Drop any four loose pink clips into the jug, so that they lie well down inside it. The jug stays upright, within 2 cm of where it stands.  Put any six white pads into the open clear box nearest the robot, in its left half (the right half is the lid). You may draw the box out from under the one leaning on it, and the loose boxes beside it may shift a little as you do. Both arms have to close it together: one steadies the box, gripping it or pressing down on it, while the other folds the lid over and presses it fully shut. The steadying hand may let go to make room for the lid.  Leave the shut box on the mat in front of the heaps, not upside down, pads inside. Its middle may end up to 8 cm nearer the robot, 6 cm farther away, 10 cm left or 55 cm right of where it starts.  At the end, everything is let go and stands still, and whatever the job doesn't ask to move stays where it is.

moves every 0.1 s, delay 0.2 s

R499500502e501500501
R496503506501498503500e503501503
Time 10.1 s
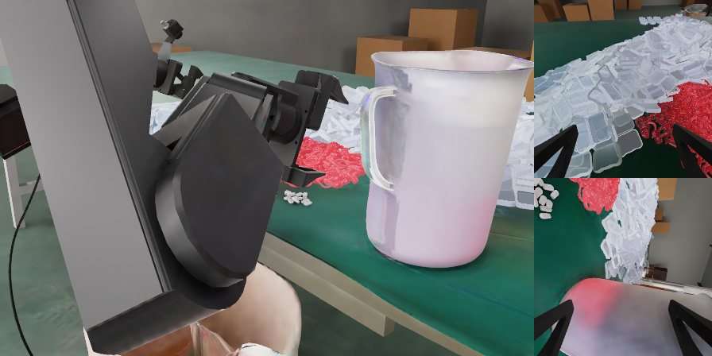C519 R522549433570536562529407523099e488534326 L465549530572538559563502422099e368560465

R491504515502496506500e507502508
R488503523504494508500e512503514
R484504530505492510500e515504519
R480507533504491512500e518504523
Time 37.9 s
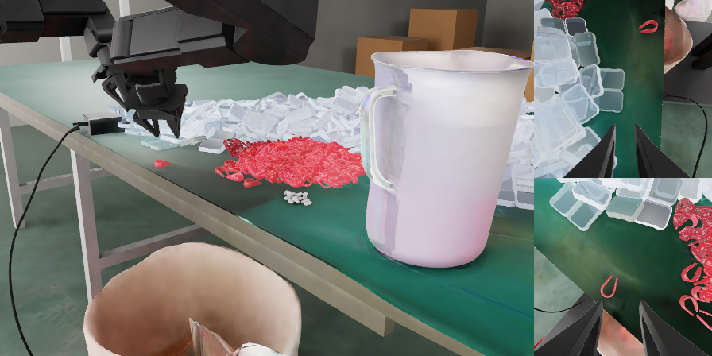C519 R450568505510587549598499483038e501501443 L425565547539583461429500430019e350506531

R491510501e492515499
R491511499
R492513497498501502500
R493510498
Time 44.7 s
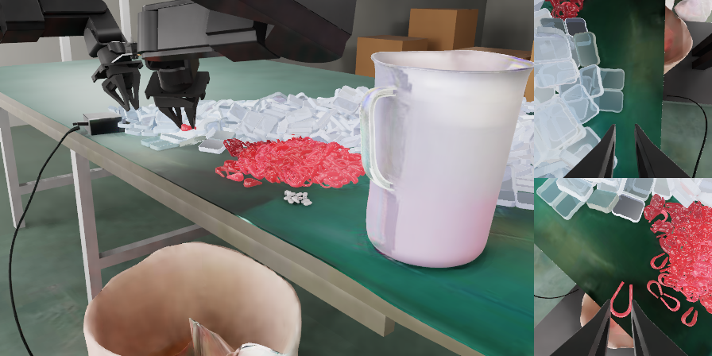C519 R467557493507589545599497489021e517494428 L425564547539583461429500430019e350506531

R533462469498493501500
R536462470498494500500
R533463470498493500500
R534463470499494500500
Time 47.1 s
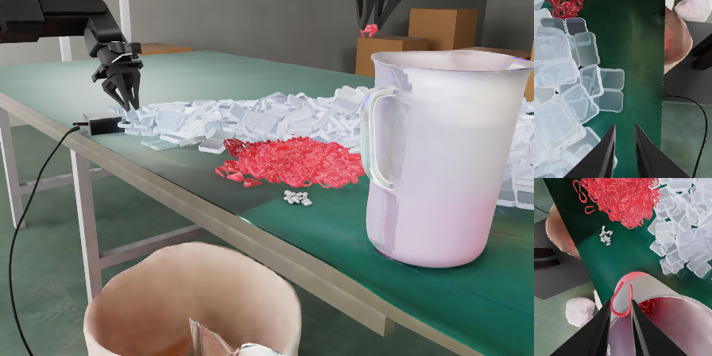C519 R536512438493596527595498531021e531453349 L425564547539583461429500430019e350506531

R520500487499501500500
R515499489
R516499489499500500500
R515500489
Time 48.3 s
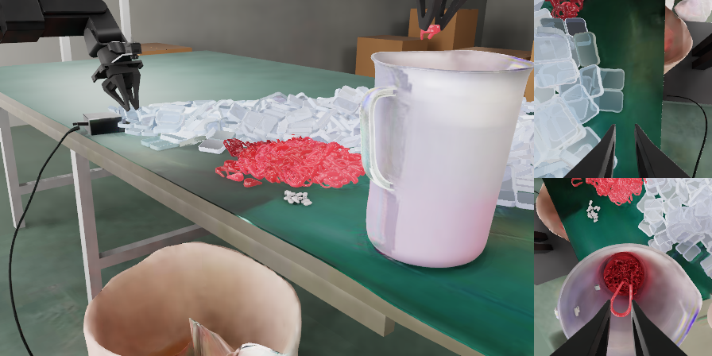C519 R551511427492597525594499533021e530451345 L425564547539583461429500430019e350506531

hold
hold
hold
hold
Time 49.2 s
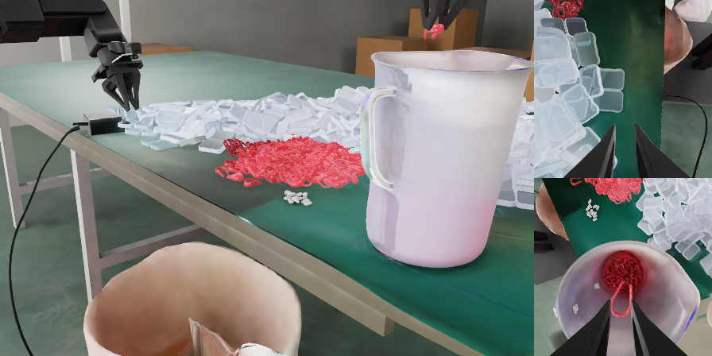C519 R551511426492597524594500533021e529451345 L425564547539583461429500430019e350506531

R486501510499503500507
R474501518498507500500
R460501523497503501500
R456502525497502501500
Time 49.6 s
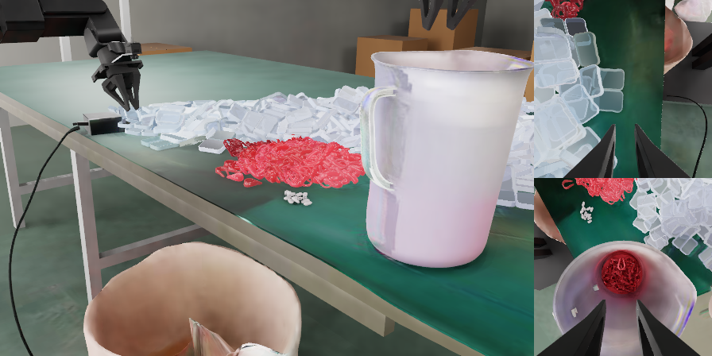C519 R549511430495597524598500521031e530450347 L425564547539583461429500430019e350506531

R458502524497504501500
R459502521497503501500e502486520
R460505522497503500500e503486525
R461507522497505500500
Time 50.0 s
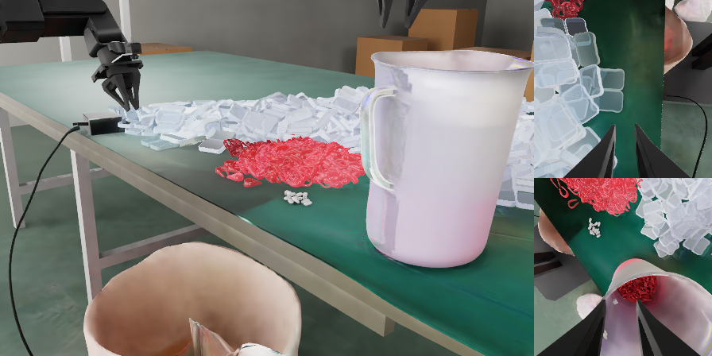C519 R537512439497598521600502508031e531447353 L425564547539583461429500430019e350506531

R459511521497504501500
R461515519496504501500
R462519519496505502500
R463522518496505502500
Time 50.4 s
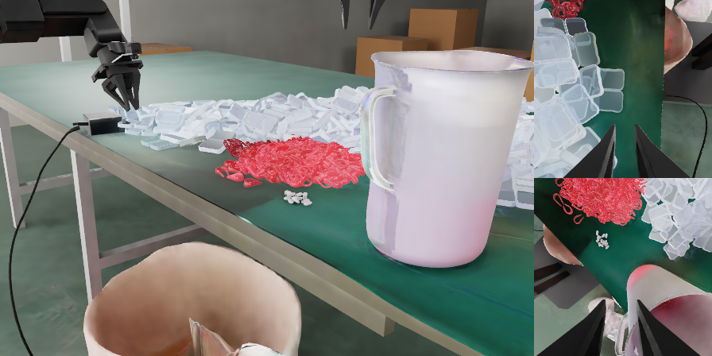C519 R528513447500598519600501495031e532444363 L425564547539583461429500430019e350506531

R464528516496505502500
R466529516496505502500
R468530514496505503500
R471531514497505503500
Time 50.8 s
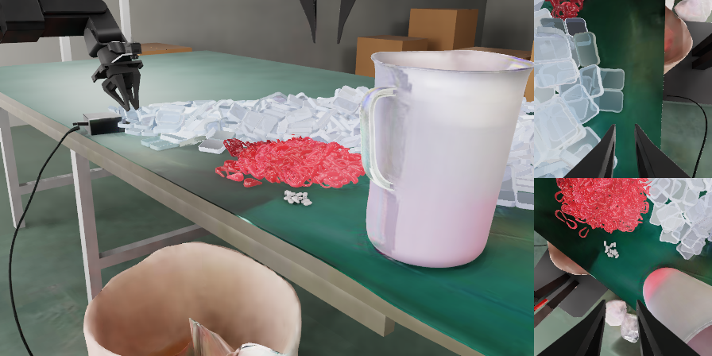C519 R518521455502599515598501481031e534446377 L425564547539583461429500430019e350506531

R473533514497506503500
R474533514497506502500
R476531516497505502500
R479531516498507502500
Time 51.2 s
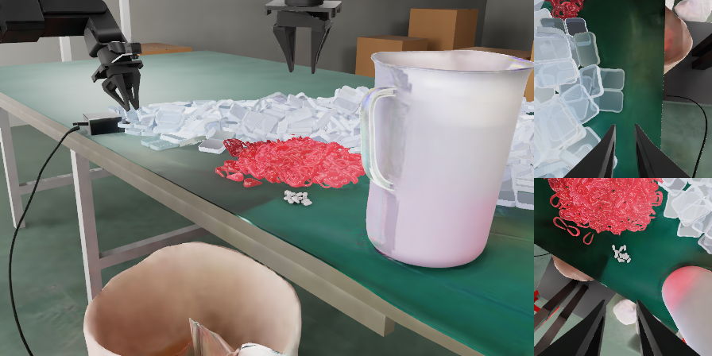C519 R509534461502599510595501468031e534454393 L425564547539583461429500430019e350506531

R483532517498508502500
R480533516498508503500
R481533517498509502500
R481531516498508502500
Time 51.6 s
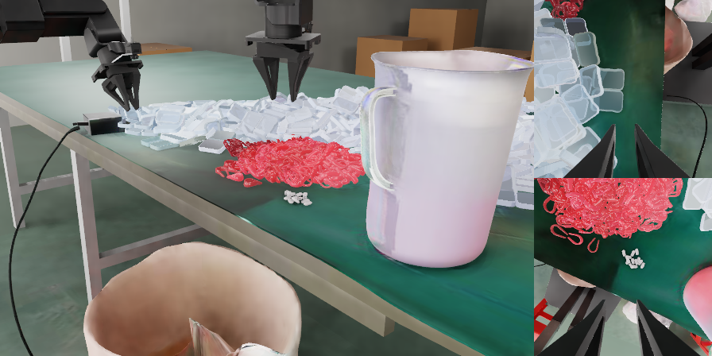C519 R505545466503600507591500458031e533463404 L425564547539583461429500430019e350506531

R481531517498508502500
R481532517498509503500
R481532517498509503500
R483531515498508502500
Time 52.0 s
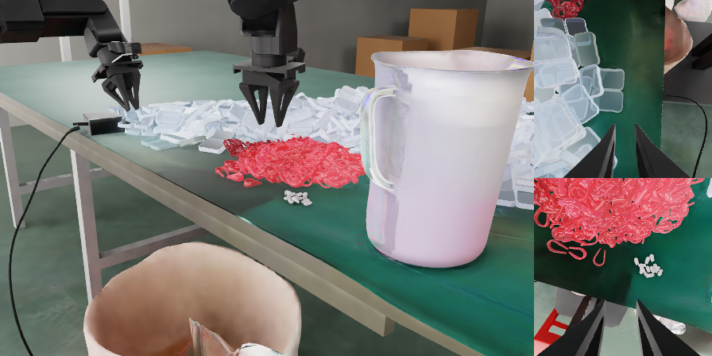C519 R499557472502600503584500446031e529475414 L425564547539583461429500430019e350506531

R485527514499507502500
R486522512499506502500
R488518509499506502500
R489515508499505501500
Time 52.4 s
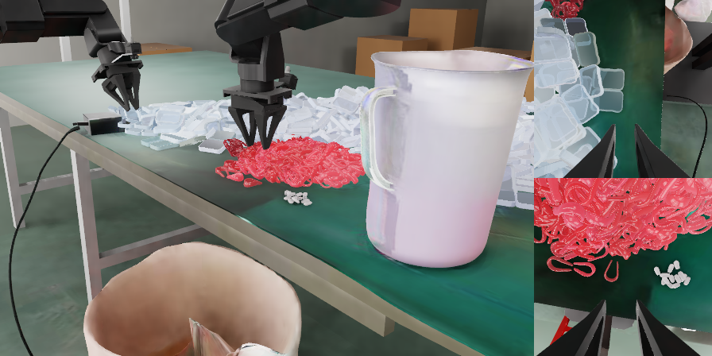C519 R495567477502600501579499438031e525485420 L425564547539583461429500430019e350506531

R491510505500503502500
R492509503
R495510501
R495512500
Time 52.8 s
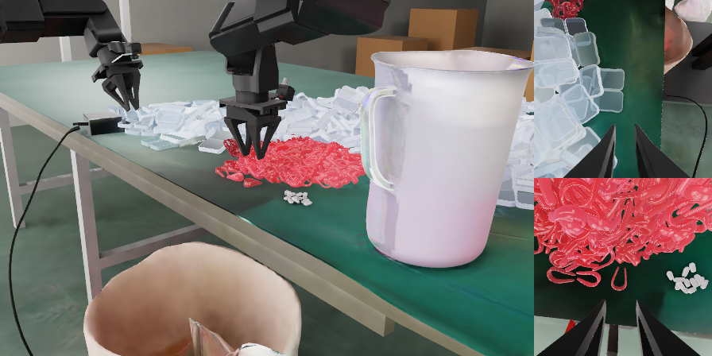C519 R493570479502600500576499435031e522489423 L425564547539583461429500430019e350506531

R495512499
R495511500
R494511500
R495509500
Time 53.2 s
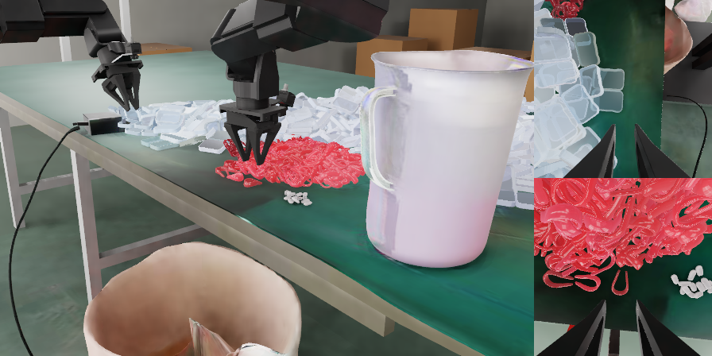C519 R493573479501600500575500434031e522491423 L425564547539583461429500430019e350506531

R494507500
R495505500
R495504500
R495504500
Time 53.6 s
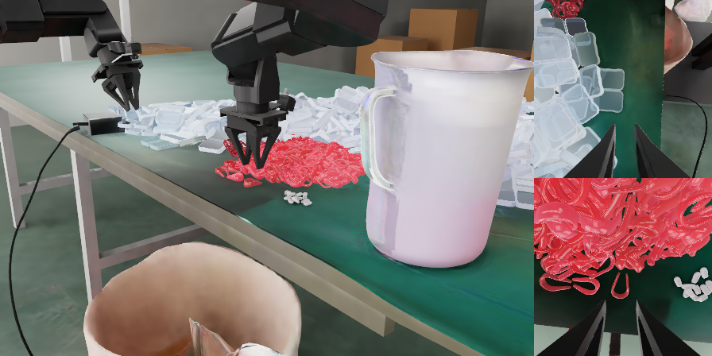C519 R493575479500600500575500434031e522492423 L425564547539583461429500430019e350506531

R495504500
R495504500
R495504500
R495504500
R497502500
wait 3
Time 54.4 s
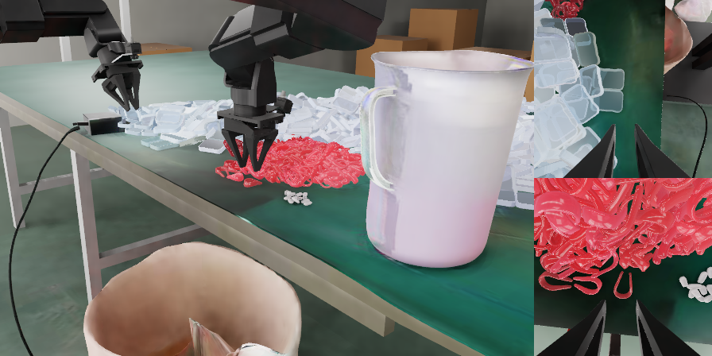C519 R492576479500600500576500435031e521494423 L425564547539583461429500430019e350506531

R501505500
R501509499
R501508498
R501508498
R502507499
R501508498
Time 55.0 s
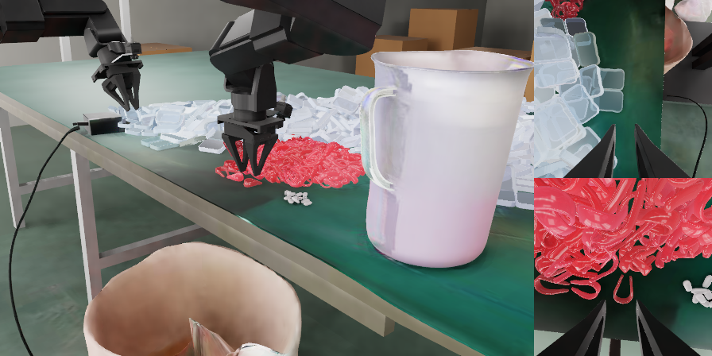C519 R492578479500600501576501435031e521495423 L425564547539583461429500430019e350506531

R500508499
R500508500
R500507500
R500507499
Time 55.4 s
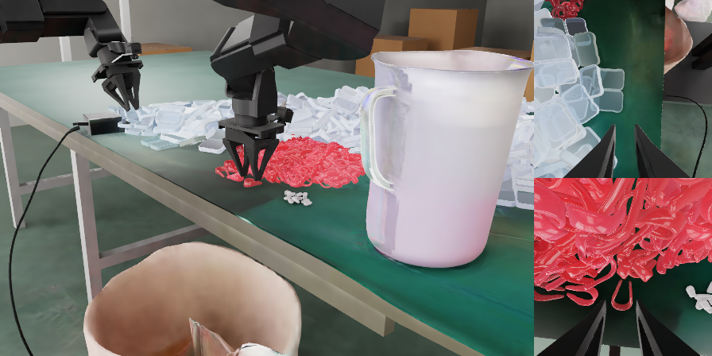C519 R492581479500600501576501434031e521496423 L425564547539583461429500430019e350506531

R500504499
R500503499
hold
hold
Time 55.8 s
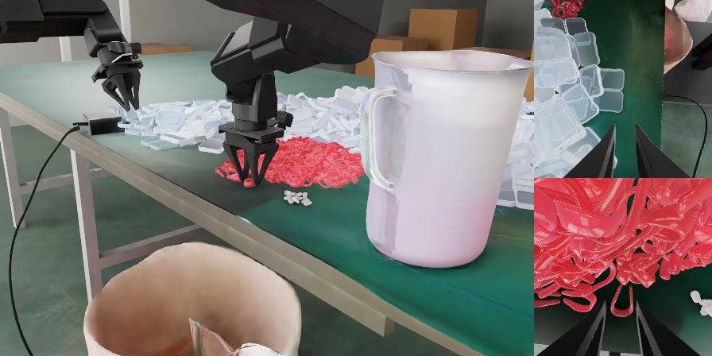C519 R492582479500600500575500434031e520497423 L425564547539583461429500430019e350506531

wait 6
R500500500500500500483
R500499500500500500483
R500499500500500500492
R500499500500500500495
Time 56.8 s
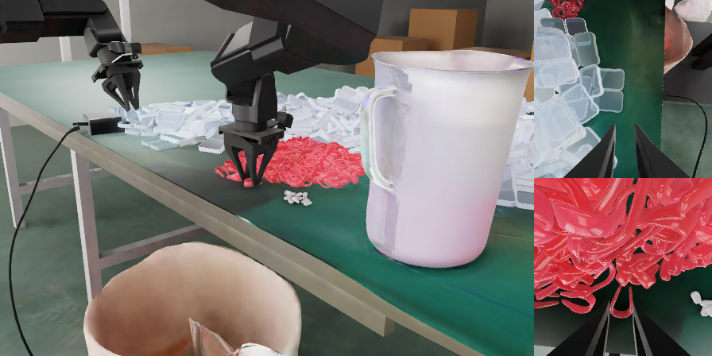C519 R492582479500600500576500434020e520498423 L425564547539583461429500430019e350506531

R500489500500499500495
R500480500500499500495
R503460496501496500505
R509443495503493499500
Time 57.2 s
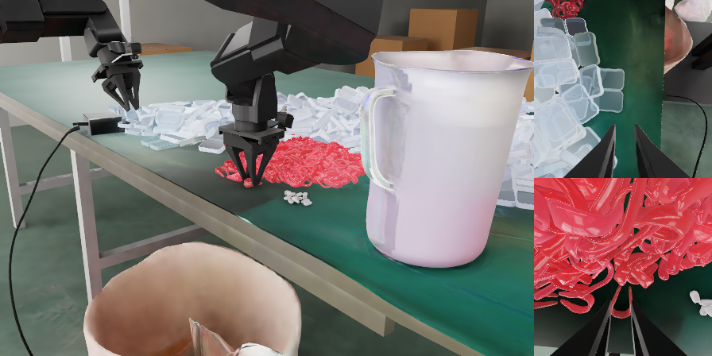C519 R492581478500600499575499434020e521494422 L425564547539583461429500430019e350506531

R518438486505489499500
R522444478505487500500
R523448471503486499500
R522448472504485498500
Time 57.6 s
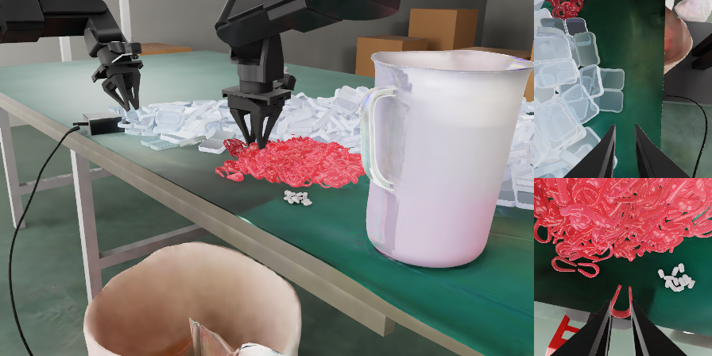C519 R497561474500600504584502445020e527479416 L425564547539583461429500430019e350506531

R521446476505484498500
R521446474504485499500
R523447474504486498500
R523448473505487498500
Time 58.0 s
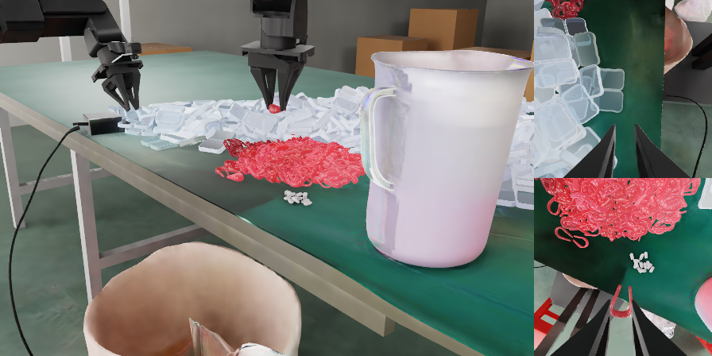C519 R505541465499600508594504466020e533461399 L425564547539583461429500430019e350506531

R526452471505486498500
R529455469505486498500
R530465472505489498500
R529473476504491498500
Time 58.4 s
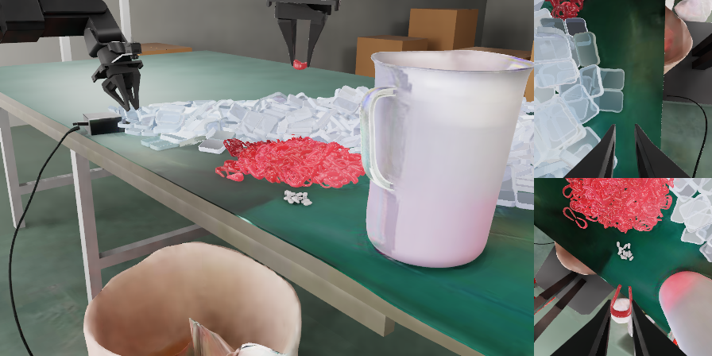C519 R515523454497599513599504489020e534448379 L425564547539583461429500430019e350506531

R528479477503492499500
R523484487503498499500
R526486486503499499500
R527487482503492499500
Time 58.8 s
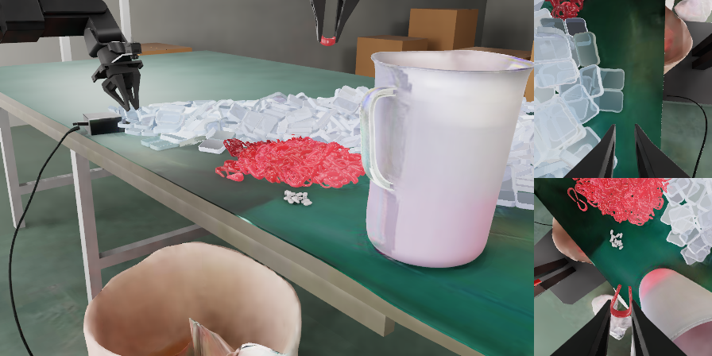C519 R523516445495598517600504504020e532446362 L425564547539583461429500430019e350506531

R537484477505494498500
R530487484504500498500
R527490486503499498500
R526492483503492498500e494496484
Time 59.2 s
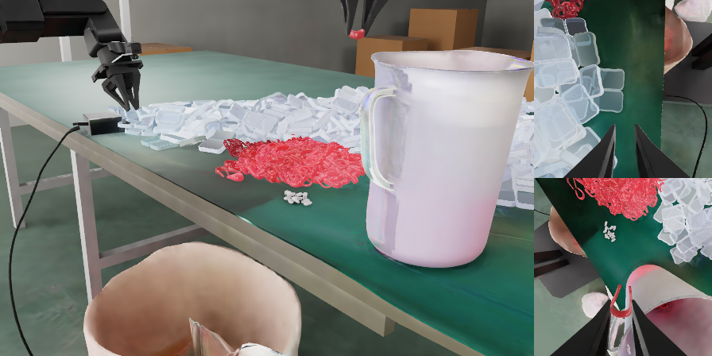C519 R532514438494598519599503515020e531446354 L425564547539583461429500430019e350506531

R535492479504496499500e493497481
R531492482503501499500
R525493487502500499500
R519494488502497498500
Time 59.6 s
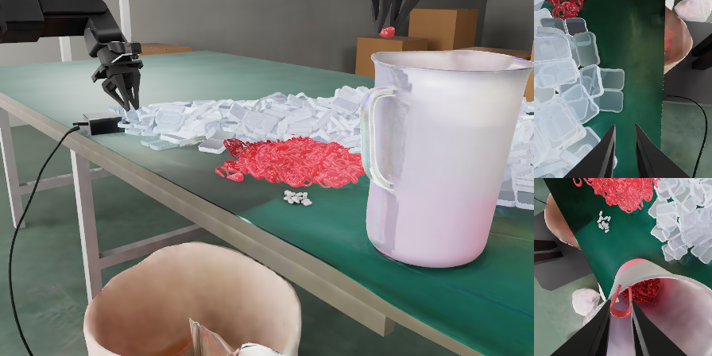C519 R540513432492597521597503524020e530446350 L425564547539583461429500430019e350506531

R521495488503499498500
R517495489503499500500
R515495491
R513495493502500499500
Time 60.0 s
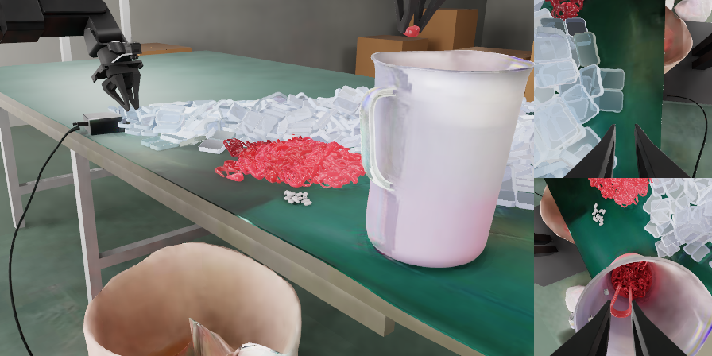C519 R546512429491597522595501531020e529447348 L425564547539583461429500430019e350506531

R510495493
R510496493502501500500
R509496494502500500500
R510496494502500499500
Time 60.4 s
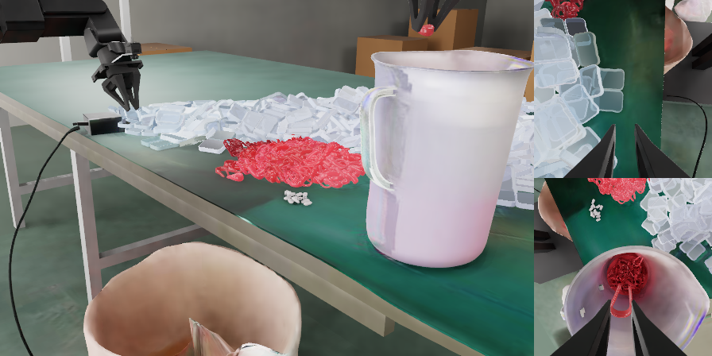C519 R549512427491597523594501533020e529447347 L425564547539583461429500430019e350506531

R508497495
R505497497
R503497498
R502497498
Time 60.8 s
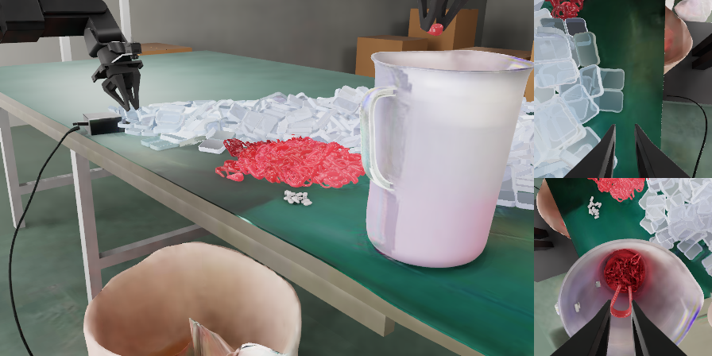C519 R551512426492597523594500534020e529447346 L425564547539583461429500430019e350506531

R502497498
R502497498
R502497498
R502497498
R501498499
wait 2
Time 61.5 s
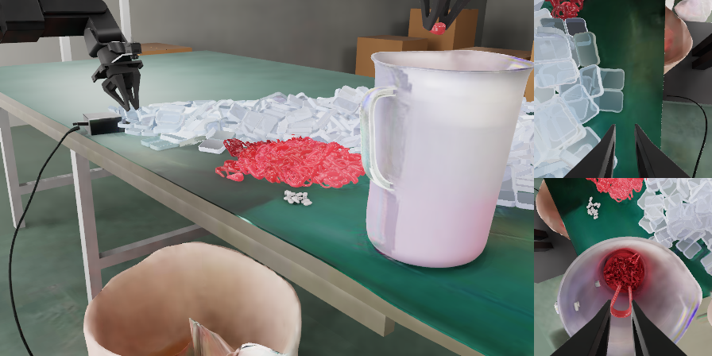C519 R551511425492597524594500533020e529447346 L425564547539583461429500430019e350506531

hold
R499499501500500500514
R499499501500500500512
R486500510499499500507
R474500519498498500500
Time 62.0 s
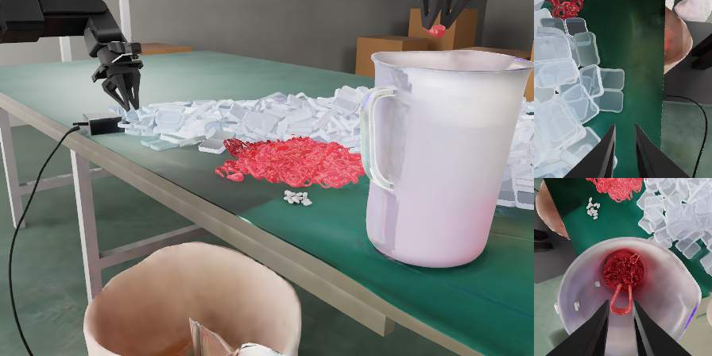C519 R551511425492597524594499533031e529447346 L425564547539583461429500430019e350506531

R462500525498494500500
R469498521499494500500
R470498519498495500500
R469499521498497500500
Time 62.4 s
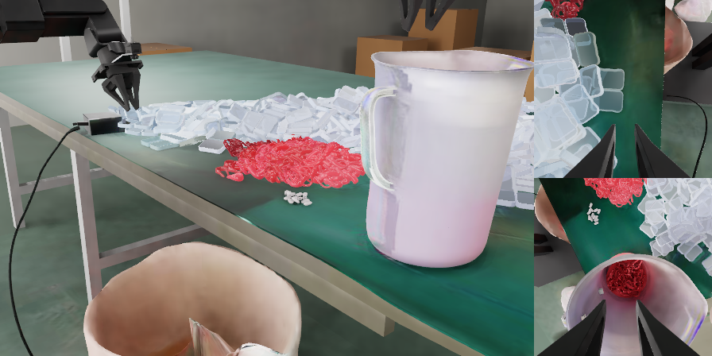C519 R544512432494597522594499533031e530446349 L425564547539583461429500430019e350506531

R460500527498494500500
R468499519498493500500
R470501517498494500500
R470504519498497500500
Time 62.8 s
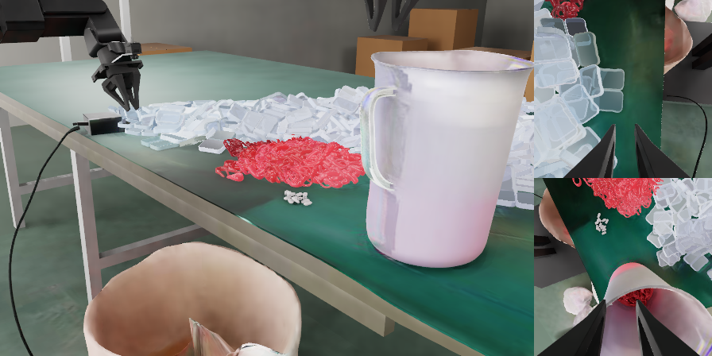C519 R535513440495598519594498534031e531444357 L425564547539583461429500430019e350506531

R461506524497494500500
R469505517498494500500
R472510515498495501500
R473514517497497501500
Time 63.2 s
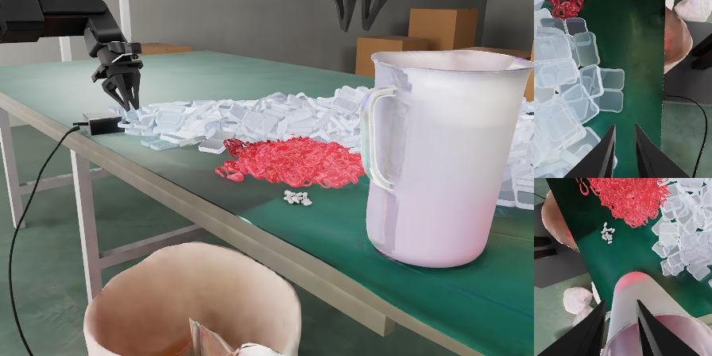C519 R526514447496598517593497537031e532444364 L425564547539583461429500430019e350506531

R465518522496494500500
R471512515497494500500
R476515511498495500500
R478520514498498500500
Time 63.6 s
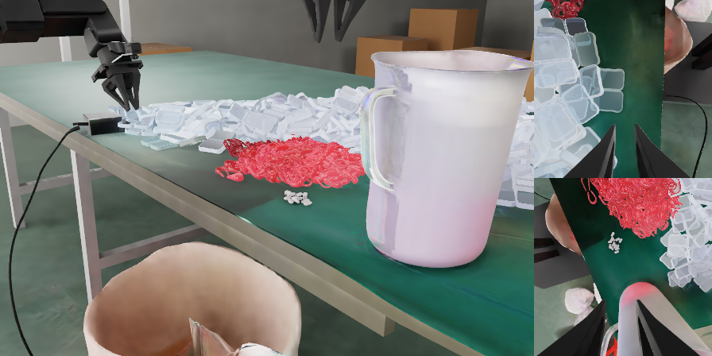C519 R518519454496599514592499539031e533444375 L425564547539583461429500430019e350506531

R470527518496495500500
R475519511496494500500
R481520508496496500500
R484525511497498499500
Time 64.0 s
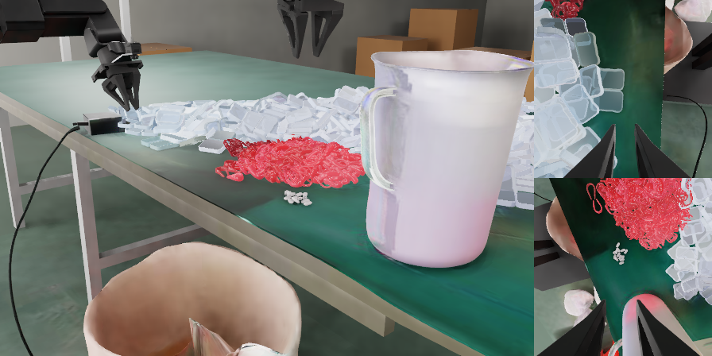C519 R511526461496599513591498540031e534448386 L425564547539583461429500430019e350506531

R477533515496496500500
R483522510497497500500
R490520510497499499500
R490525513497499498500
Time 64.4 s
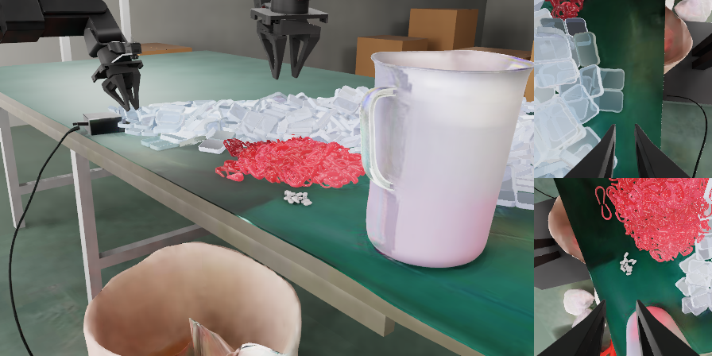C519 R504535465496599510590500544031e533452396 L425564547539583461429500430019e350506531

R482534516496497499500e495525534
R484523510497497500500e496520523
R488520511498499500500
R490521516498500498500
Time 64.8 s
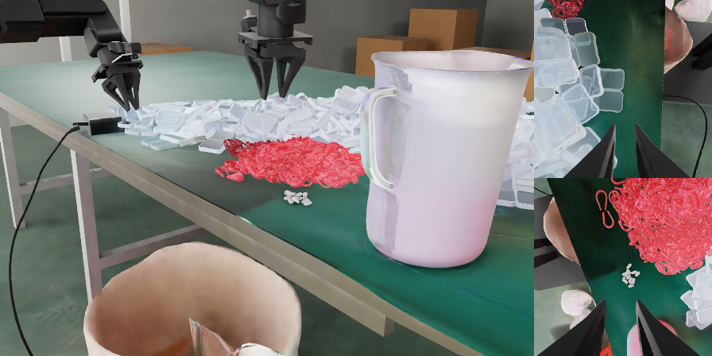C519 R499545470496600507589501545031e532458405 L425564547539583461429500430019e350506531

R483527521498498498500
R484522511497497500500
R489522509497499499500
R491525514498500498500e491522520
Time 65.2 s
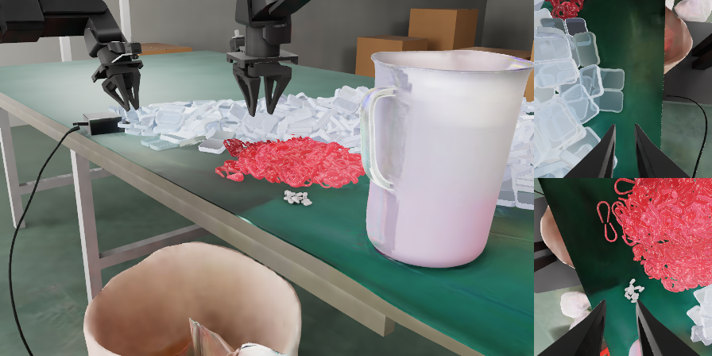C519 R495553476498600505589499546031e529467415 L425564547539583461429500430019e350506531

R483533517497498499500e486529528
R482522511497498501500
R490515513
R493517514499499498500
